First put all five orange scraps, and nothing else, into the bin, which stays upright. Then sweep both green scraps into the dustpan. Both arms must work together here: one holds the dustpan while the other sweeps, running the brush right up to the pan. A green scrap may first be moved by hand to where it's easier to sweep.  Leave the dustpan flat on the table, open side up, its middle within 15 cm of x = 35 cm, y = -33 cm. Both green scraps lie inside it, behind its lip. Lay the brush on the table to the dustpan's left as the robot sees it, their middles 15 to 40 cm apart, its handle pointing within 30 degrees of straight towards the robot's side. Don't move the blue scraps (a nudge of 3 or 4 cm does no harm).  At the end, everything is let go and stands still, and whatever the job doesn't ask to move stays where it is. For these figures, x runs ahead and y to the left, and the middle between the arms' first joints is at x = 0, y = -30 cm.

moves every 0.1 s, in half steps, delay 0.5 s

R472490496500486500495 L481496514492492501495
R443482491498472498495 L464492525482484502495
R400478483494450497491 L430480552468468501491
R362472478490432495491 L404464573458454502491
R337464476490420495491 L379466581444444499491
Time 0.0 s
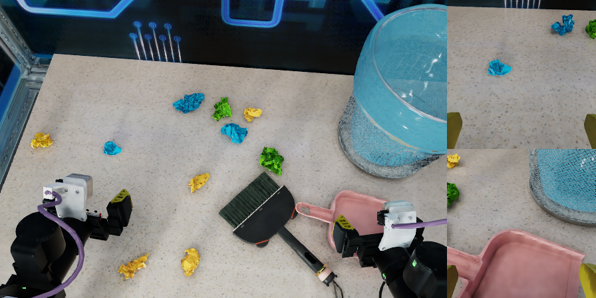C563 R571670300490548587599499512093 L441668313519542589598492483093

R329466471489414493491 L366492572430440498491
R326472461489410491491 L362536556415438493491
R328480457487408489491 L367562536407440488492
R329492453485408487491 L385564518412446486495
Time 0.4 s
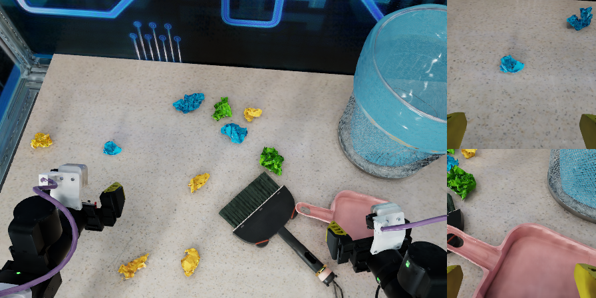C563 R561670298477552582596499528081 L434666321509551585599491495082

R333506449484408483493 L398554507420450485500
R336510442486408483493 L427546486435462488500
R338508442488408483495 L448540477445470489500
R342510440490408483495 L472534458457480492500
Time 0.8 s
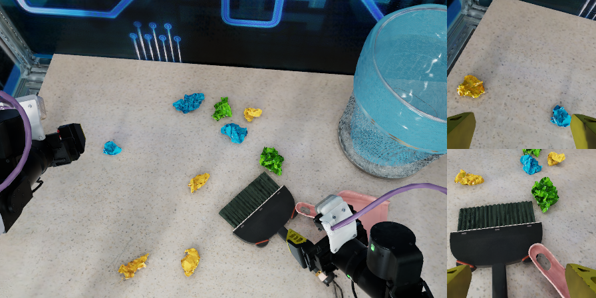C563 R531663295444557560571496570066 L410659343486575565595491531068

R346512437490408483500 L486526459470488497500
R352518435492408481500 L492520461478492498500
R357522430492410481500 L494514474486494499500
R377526431492416481500 L492510483490496501500
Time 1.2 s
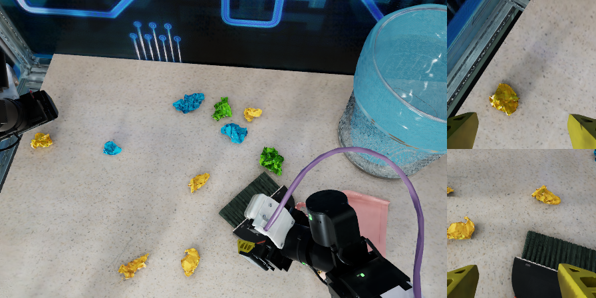C563 R503662291429564529533493594057 L398663350482589542587495549067

R395528429490424481500 L491508487492496501500
R434526434488440483500 L491506491494496503500
R460526439486454483500 L492506495
R493522444483470485500 L496506498
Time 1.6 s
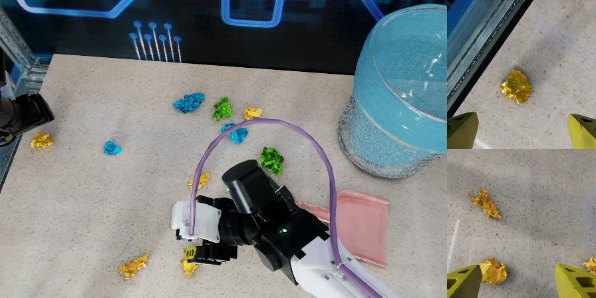C563 R479663289428570503494490599055 L398665346483592534586497551067

R506516455483480489500 L498504500
R513514461483488493500
R507512467484492495500
R504510472486492497500
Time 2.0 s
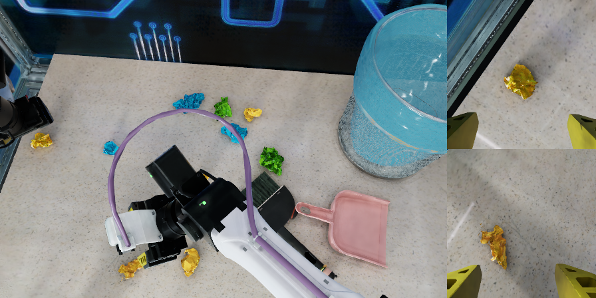C563 R462664285435574484463487592055 L397665345481593532585499552067

R502510474486494499500
R500508478488494499500
R499506484492496499500
R499504490
